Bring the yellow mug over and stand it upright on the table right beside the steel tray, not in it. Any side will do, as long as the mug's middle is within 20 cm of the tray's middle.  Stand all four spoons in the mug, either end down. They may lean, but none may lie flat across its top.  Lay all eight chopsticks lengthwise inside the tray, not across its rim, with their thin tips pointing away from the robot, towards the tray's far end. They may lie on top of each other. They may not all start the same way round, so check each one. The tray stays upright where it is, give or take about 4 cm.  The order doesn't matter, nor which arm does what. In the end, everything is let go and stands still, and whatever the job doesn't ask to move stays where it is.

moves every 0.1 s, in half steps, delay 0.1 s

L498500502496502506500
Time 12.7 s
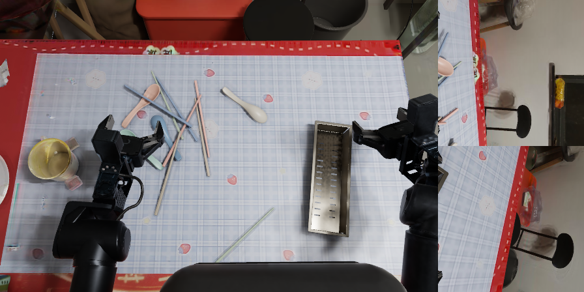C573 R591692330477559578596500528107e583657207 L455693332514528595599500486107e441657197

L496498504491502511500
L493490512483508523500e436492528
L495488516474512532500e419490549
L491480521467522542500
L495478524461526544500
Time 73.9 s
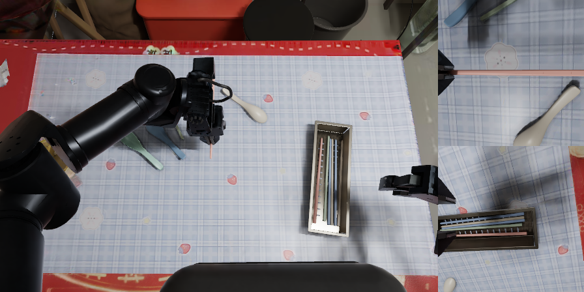C573 R590686286465592517410462523032e641588220 L499708318513599491599487493005e438626275

R365520538516522535500 L539478444490558465496
R365524538514522537500 L537484448494554464496
R367528538514520537500 L535490454496544468496
R368530536512520539500 L533490460498536472496
R368534536512518539500 L524494471499526480496
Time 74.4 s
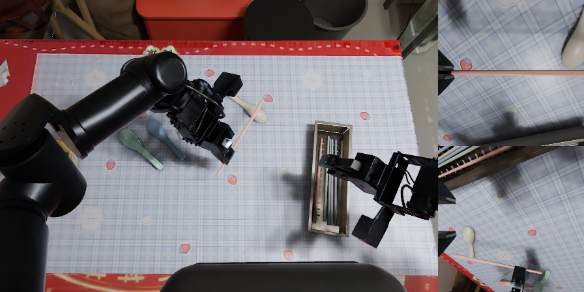C573 R555690301444571543436430531033e637604227 L510704304537589472574454451005e441622279

R371540538510516539500 L511498481499516488496e493482510
R386542535506512532500e441610520 L502502492500508496496e493480510
R400540534504510526500e435602514 L494502500
R424538531503508518500
R438538528501504510500
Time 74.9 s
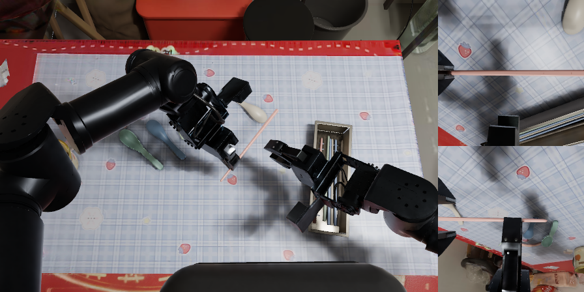C573 R528698311433551554459414531033e625626234 L511703302539587469567450445005e441619280

R456530529
R464524526
R477516521 Le496486508
R483510513 Le496484508
R492504505500500500467 L494502502
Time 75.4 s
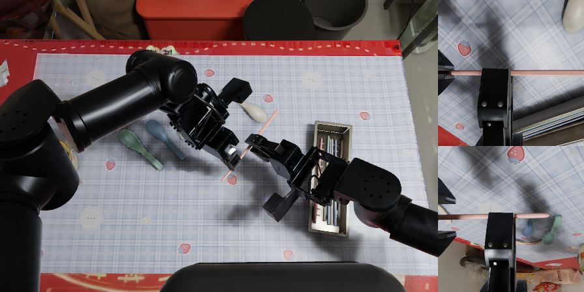C573 R521704316433550555461413532033e617634238 L512703301539587469567450446005e441618280

R496502502500500500467
R500502500500500500478
R498500500500500500495
R498500500500500500495
R498500500500500500495
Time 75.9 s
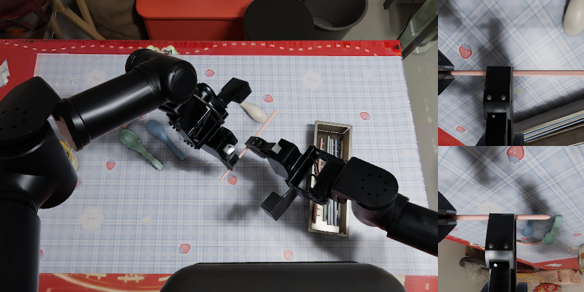C573 R521704316433550554461413532006e616635239 L511703302538587469568451445005e440617281

hold
hold
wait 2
L502500500500500500518
L502500500500500500518
L500500500500500500515
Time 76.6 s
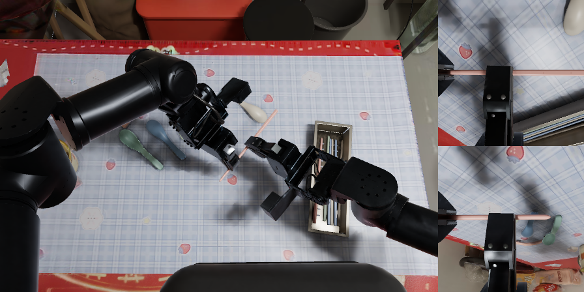C573 R520704316433550554461413532006e616635239 L511703302539587469568450445017e440617281

L498500500500500500505
hold
hold
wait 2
L496494504
L494486506
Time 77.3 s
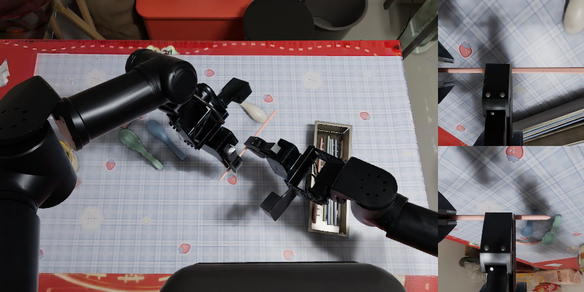C573 R520704316433550554461413532005e616635238 L511703302539587469568450445022e440617281

R506494498496506504495 L485470515500498502500
R512488497492510507495 L479458521502496502500
R525476487481522517495 L470462532503486510500
R535466482474532524495 L462472536503478516500
R546454477468538532495 L453494543503464524500e476484501
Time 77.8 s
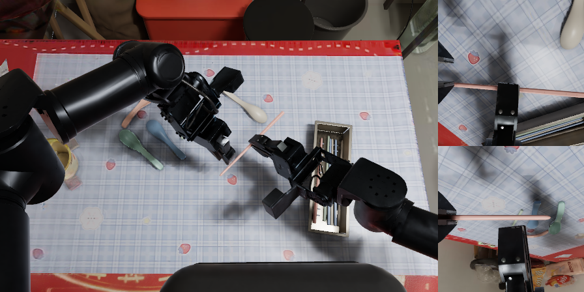C573 R524700316435549558474414543005e619633235 L506696305535589472574455450022e436614281

R550448473464542538495 L447512549506454530500e470492494
R554454475462544538495 L437530548508450535500
R552464473460542538495 L439536542508448533500
R550480475456538533495 L442544538510446531500
R550490477452536529495 L444548537512446527500
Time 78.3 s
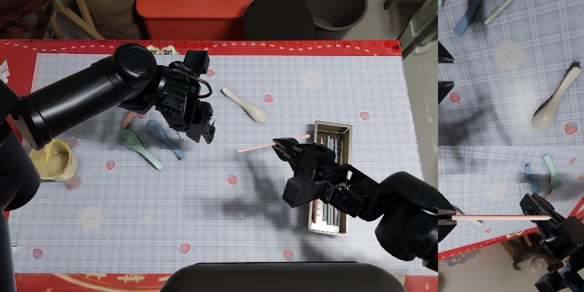C573 R536689311442550564522434572005e627627225 L492701319518598491597481486022e428614279

R547498479450538527495 L444552537517444523500
R547500481450540527495e512486475 L446554539519444521500
R545502481450540525495e508492474 L454552531517452517500
R547504483452542523495 L460550526517458515500e502546472
R547508483451544521495 L473536518511470509500e505538478
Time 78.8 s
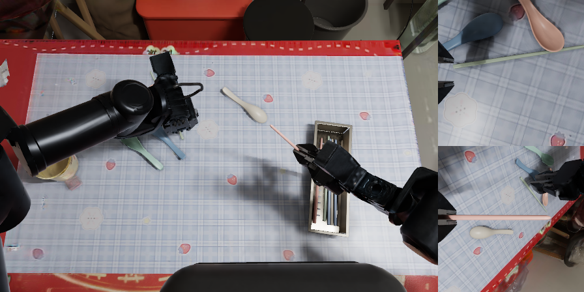C573 R549689305450567555564486575005e631623219 L476714332494599513594500535022e423622272

R547512485451544519495 L490528505506480502500
R545520489449544513495 L498512506504490500500
R545532491447544509495 L500504500
R538534494449544507495
R538538498448544505495
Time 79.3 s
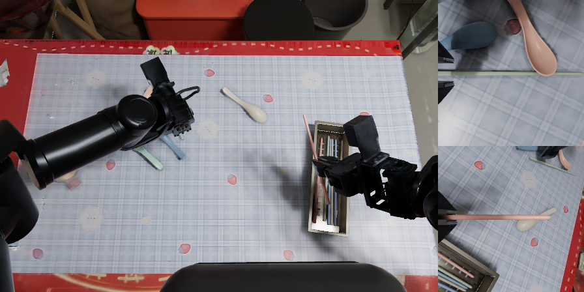C573 R559695300460583538586521546005e629626220 L475718332492599515590500543022e424626270

R536542496448544501495
R538542498448546497495
R530548498454542495495e458538535
R524554497462536494495e460532530
R508564496474526496495
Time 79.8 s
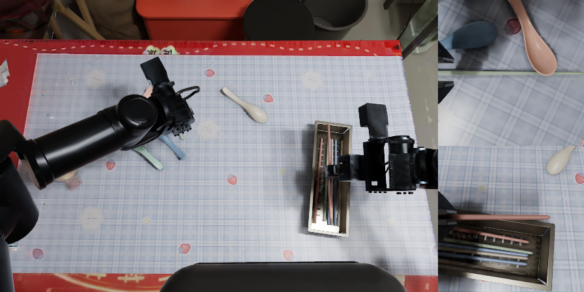C573 R569707297472595511596529498005e620635228 L475717332493599515590500543022e424626270

R502570498482516497495
R494564500490508499495
R490554503
R492536502500502502514
R494520500500500502511
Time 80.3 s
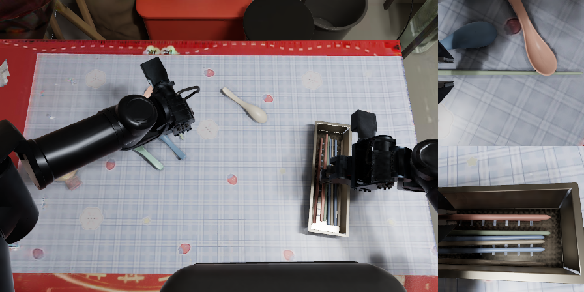C573 R569722297474597503595526485006e613640231 L475717332493599515590500543022e424626270

R498508500500500500509
hold
hold
hold
hold
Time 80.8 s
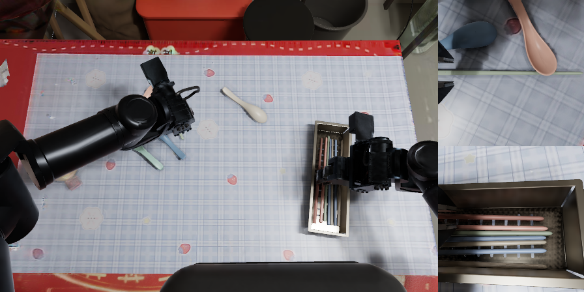C573 R569723297474597503595526485015e613641232 L475717332493599515590500543022e424626270

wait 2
R500492500 L500508500
R502482500 L500516502
R506462500 L498530502
R512446499 L498538500
R528430498 L498538498
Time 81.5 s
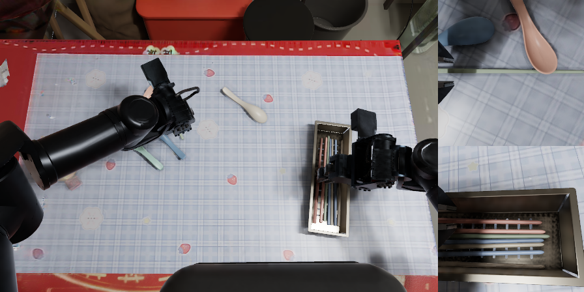C573 R569716297474596503595526485015e615638231 L475722333493598516590499543022e426627270

R542422497 L498532498
R570418498 L498522498
R586418497 L498516498
R606422499 L498508498500500502478
R614424499 L498504498500500502478
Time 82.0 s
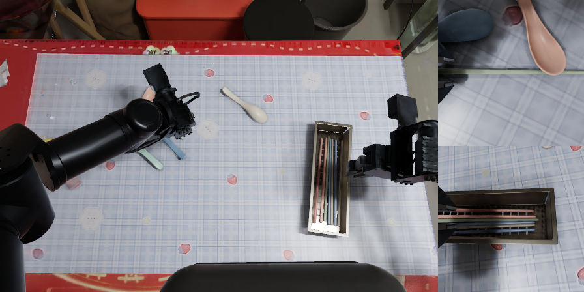C573 R584696296473596503595527486015e626627229 L475726333493598516590500543013e428629270

R608436499 L498490498500500502488
R598444502 L500476498498502502495
R568462502 L500446500500500500495
R546474503e520456499 L500422504502500500495
R520488501e516466499 L502434506
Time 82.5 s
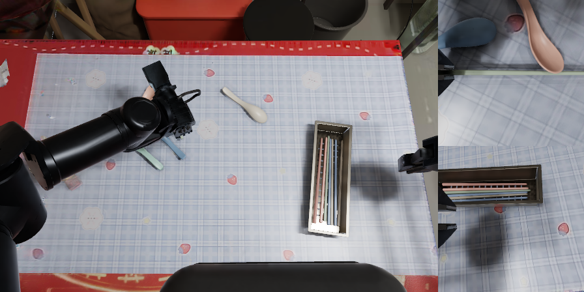C573 R603685296473596503595528485015e633615228 L475718332491598515590501543006e425627270

R514494501 L502454506e482494495
L500478502e492502496
L500492500
hold
hold
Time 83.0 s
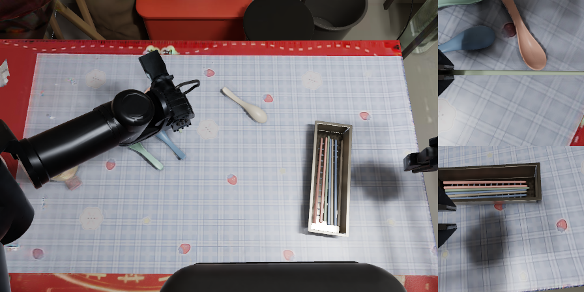C573 R605684296474597503595526485015e635612228 L475712333492598516590500543006e422626269

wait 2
L512500493498502496495
L525500484498504494495
L554498465499510488495
L577496451497514482495
L600496438497518476495
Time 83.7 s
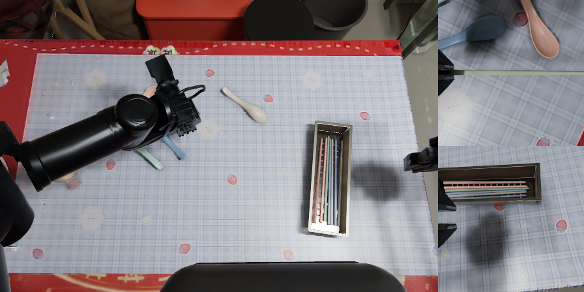C573 R605684296474597503595526485015e635612228 L484711327501599515592494537006e422627268

L612496431498520472495
L623494423498522472495
L621494423500522472495e523540477
L621494421502520472495e528544474
L621496419500520470495
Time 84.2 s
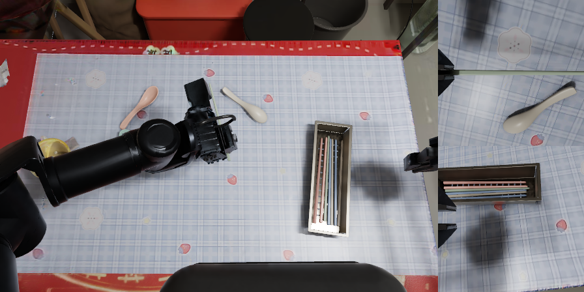C573 R605684296474597503595526485015e635612228 L513709310527595513593471521006e426633265

L623494421502520470495
L619494423504520472495
L619496417504520472495
L619496417504520472495
L619496417506520472495e556538471
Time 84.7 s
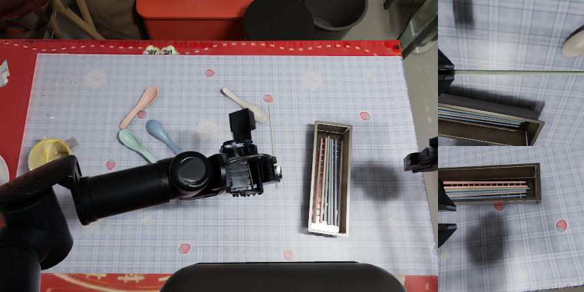C573 R605684296474597503595526485015e635612228 L543707292553584510584446504006e435641260

L619498419508518472495e560538468
L609508429504514474495
L598516438503512478495
L573538456503508488495
L558554469502506492495
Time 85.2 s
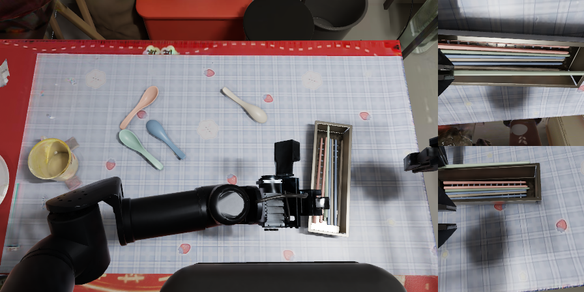C573 R605684296474597503595526485015e635612228 L567708278570571507572431491006e448647256

L537558488
L522556493
L512538499500500502514
L508524496500500502511
L504510496500502502509
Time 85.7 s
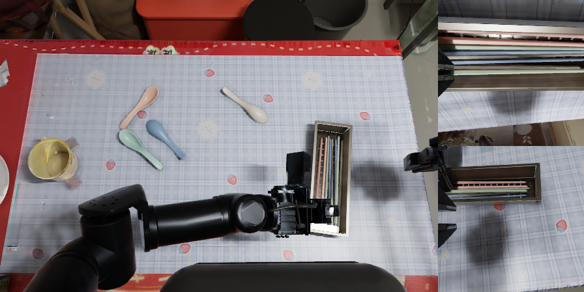C573 R605684296474597503595526485015e635612228 L575719276571570507570429489015e458649254

L502504494
hold
hold
hold
L498494498
L494486500
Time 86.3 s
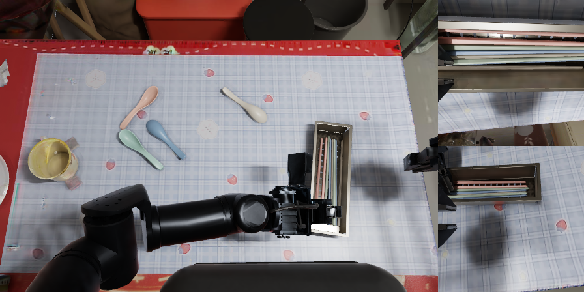C573 R605684296474597503595526485015e635612228 L575719275571570506571430489016e457649254

L484464499
L474448500
L454442505496494502524
L433444508494488506524
L405462512489482509517
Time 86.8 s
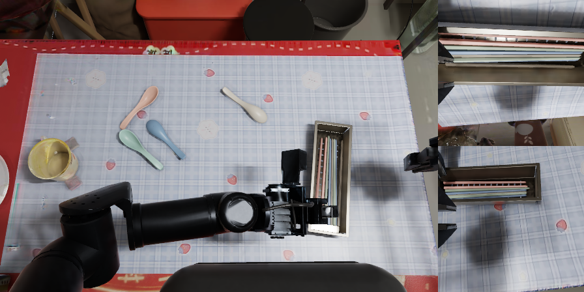C573 R605684296474597503595526485015e635612228 L565708275568573507573432493035e446648253

L389476511483476513505
L371490516481472519500
L369490516483470519500
L367494518485468517500e415494445
L367494514485466517500e420492439
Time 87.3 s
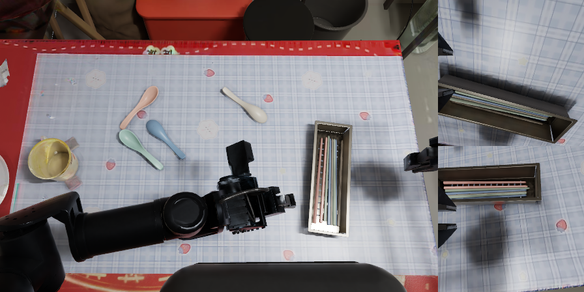C573 R605684296474597503595526485015e635612228 L537705279555583510581444518040e426646248

L365496512485464517500
L365496514487466517500
L363496516489466519500
L363494516489464519500
L365494514491464517500e441466450
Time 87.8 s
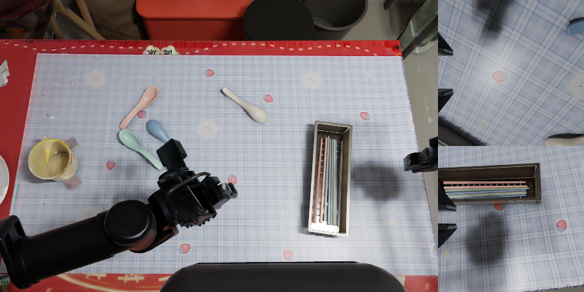C573 R605684296474597503595526485015e635612228 L503705283537592513578462550040e408641236

L365496516493464518500e445464451
L363496514495462518500
L363496514497462518500
L363496514497462518500
L363494514499462518500
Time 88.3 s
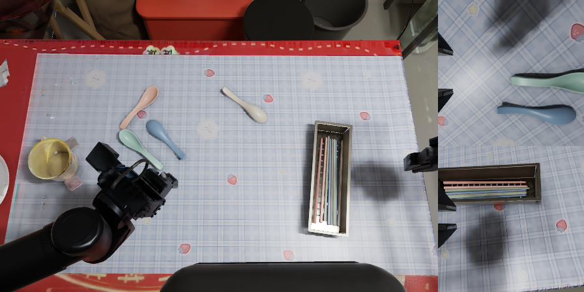C573 R605684296474597503595526485015e635612228 L465704287514598517560478577040e393629226

L363494516501464516500
L363494514501464516500
L361494516503462518500e472456474
L363494516505462518500e478460475
L361498512507462516500
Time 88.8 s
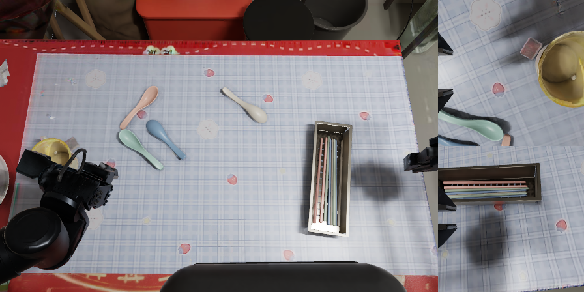C573 R605684296474597503595526485015e635612228 L431702291494598520533483593040e385616221

L357498513509462517500
L371496512507466516500
L387496511507472514500
L423496509507480510500
L448496505504486506500
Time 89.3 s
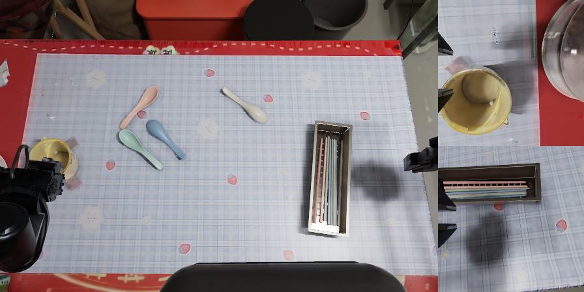C573 R605684296474597503595526485015e635612228 L403702294477595523509479597040e381609219

L478498503502494502500
L488498503
L496500502
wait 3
L498508504
L498516506
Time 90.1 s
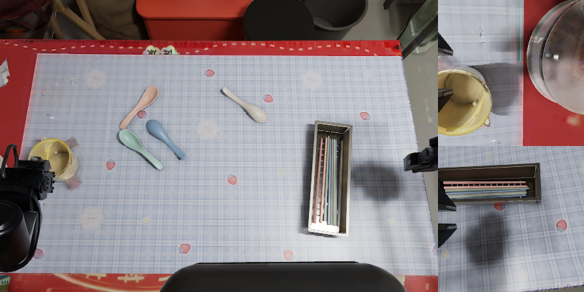C573 R605684296474597503595526485015e635612228 L400702295475594523507478597040e382609219

L498530508
L495542510
L495544510
L496540508
L496528506
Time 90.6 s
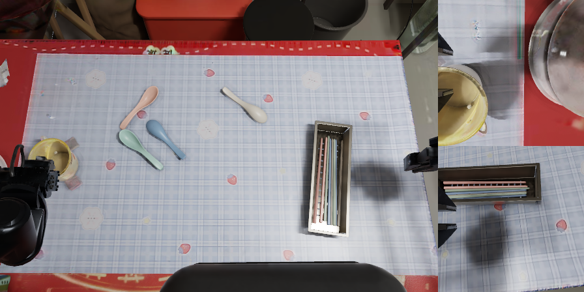C573 R605684296474597503595526485015e635612228 L398711297475594523507478597040e384615219

L498520502
L500510502500500500460
L502504500500502500460
L502500500500502500472
L502500500500500500491
